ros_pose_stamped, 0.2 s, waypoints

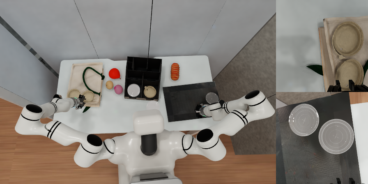R 233 -361 71, 21 0 -98, -98 5 -21, 22. L 332 404 120, 34 -7 -94, 92 -19 34, 23. Camera -40 37 1278, 34 0 -94, -4 -100 -1
right_pose: {position: {x: 0.2334, y: -0.3608, z: 0.0712}, orientation: {x: -0.686, y: 0.720, z: -0.072, w: 0.077}}
right_gripper: {position: 0.0218}
left_pose: {position: {x: 0.3316, y: 0.4040, z: 0.1200}, orientation: {x: 0.763, y: 0.622, z: 0.109, w: 0.136}}
left_gripper: {position: 0.0232}

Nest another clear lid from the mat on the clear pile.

right_pose: {position: {x: 0.2242, y: -0.3971, z: 0.0685}, orientation: {x: -0.680, y: 0.727, z: -0.071, w: 0.069}}
right_gripper: {position: 0.0227}
left_pose: {position: {x: 0.3316, y: 0.4040, z: 0.1199}, orientation: {x: 0.763, y: 0.623, z: 0.109, w: 0.136}}
left_gripper: {position: 0.0231}
